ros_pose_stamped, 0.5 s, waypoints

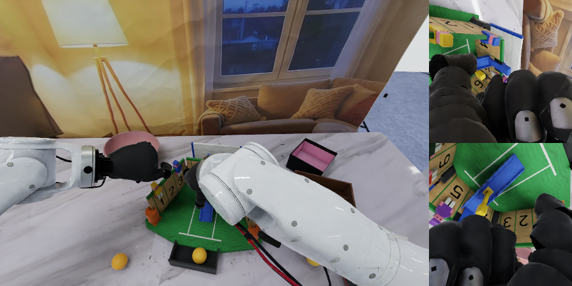R 440 22 178, -10 0 -99, -99 -7 10, 54, tips -69 -99 192, -58 -168 207, -50 -116 104, -25 -109 113, -14 -106 107. L 481 152 223, 42 -12 -90, 37 -89 28, 30, tips -22 119 208, -9 146 209, -23 116 122, -2 109 119, 11 106 111. Camera 164 -9 619, 72 1 -69, 0 -100 -2
right_pose: {position: {x: 0.4402, y: 0.0220, z: 0.1781}, orientation: {x: 0.732, y: -0.680, z: -0.039, w: 0.034}}
right_gripper: {position: 0.0545}
right_thumb: {thumb_x: -0.0687, thumb_y: -0.0986, thumb_z: 0.1923}
right_index: {index_x: -0.0581, index_y: -0.1675, index_z: 0.2070}
right_middle: {middle_x: -0.0499, middle_y: -0.1160, middle_z: 0.1038}
right_ring: {ring_x: -0.0255, ring_y: -0.1088, ring_z: 0.1129}
right_little: {little_x: -0.0141, little_y: -0.1065, little_z: 0.1074}
left_pose: {position: {x: 0.4815, y: 0.1517, z: 0.2226}, orientation: {x: 0.951, y: 0.214, z: 0.195, w: 0.105}}
left_gripper: {position: 0.0296}
left_thumb: {thumb_x: -0.0222, thumb_y: 0.1187, thumb_z: 0.2085}
left_index: {index_x: -0.0091, index_y: 0.1457, index_z: 0.2086}
left_middle: {middle_x: -0.0233, middle_y: 0.1164, middle_z: 0.1218}
left_ring: {ring_x: -0.0024, ring_y: 0.1095, ring_z: 0.1193}
left_little: {little_x: 0.0112, little_y: 0.1061, little_z: 0.1114}

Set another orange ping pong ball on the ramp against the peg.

right_pose: {position: {x: 0.3812, y: 0.0471, z: 0.1464}, orientation: {x: 0.798, y: -0.597, z: -0.043, w: 0.071}}
right_gripper: {position: 0.0575}
right_thumb: {thumb_x: -0.0681, thumb_y: -0.0992, thumb_z: 0.1923}
right_index: {index_x: -0.0574, index_y: -0.1666, index_z: 0.2069}
left_pose: {position: {x: 0.4814, y: 0.1518, z: 0.2228}, orientation: {x: 0.951, y: 0.214, z: 0.195, w: 0.105}}
left_gripper: {position: 0.0316}
left_thumb: {thumb_x: -0.0217, thumb_y: 0.1190, thumb_z: 0.2083}
left_index: {index_x: -0.0088, index_y: 0.1449, index_z: 0.2081}
